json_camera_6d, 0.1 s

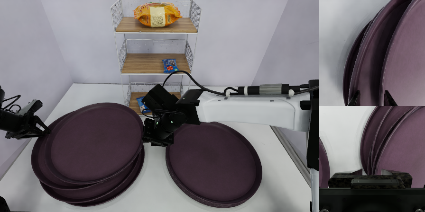R -40 125 567, -48 53 70, -88 -33 -35, 37. L -422 98 593, 45 43 78, 88 -35 -31, 29. Camera 589, 1 -75 -66
{"right": {"position": [-0.040, 0.125, 0.567], "rotation": [-0.042, 0.780, -0.625, -0.877, -0.329, -0.351], "gripper": 0.037}, "left": {"position": [-0.422, 0.098, 0.593], "rotation": [-0.140, -0.833, 0.536, 0.883, -0.350, -0.314], "gripper": 0.029}}

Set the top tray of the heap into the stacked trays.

{"right": {"position": [-0.055, 0.114, 0.584], "rotation": [-0.173, 0.786, -0.594, -0.846, -0.427, -0.318], "gripper": 0.038}, "left": {"position": [-0.410, 0.090, 0.602], "rotation": [-0.095, -0.877, 0.472, 0.862, -0.310, -0.402], "gripper": 0.030}}
